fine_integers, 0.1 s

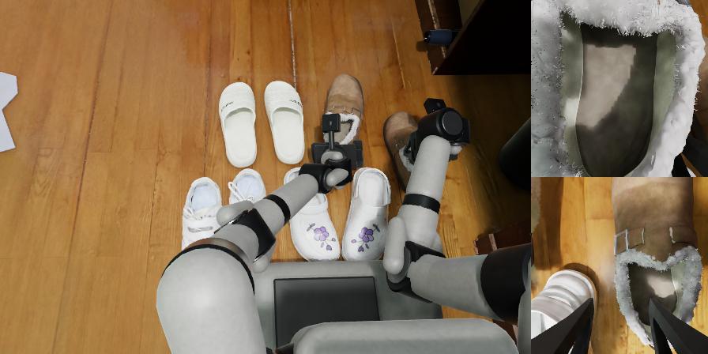R 467 -270 119, 25 16 -95, -1 -99 -17, 45. L 508 -100 69, 63 -39 -66, -16 -91 39, 79. Camera 50 128 988, 38 -2 -92, -3 -100 1
46652,-27005,11934,-29505,412,-3726,4508,50757,-10019,6920,25315,-164,9692,7949

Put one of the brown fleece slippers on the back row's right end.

46653,-27004,11935,-29497,409,-3736,4578,50983,-11264,7418,25329,-247,9787,3905
